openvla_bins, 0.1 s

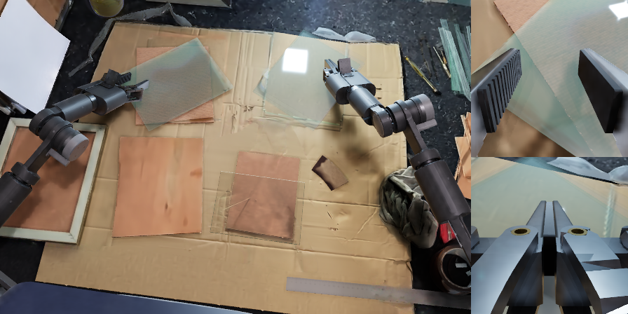R 242 -238 1148, -13 -51 85, 99 -15 7, 0. L -257 -197 1151, 35 -39 85, 90 40 -19, 45. Camera 975, 0 -44 -90

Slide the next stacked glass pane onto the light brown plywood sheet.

127 128 133 128 128 128 0 128 128 128 128 128 128 158
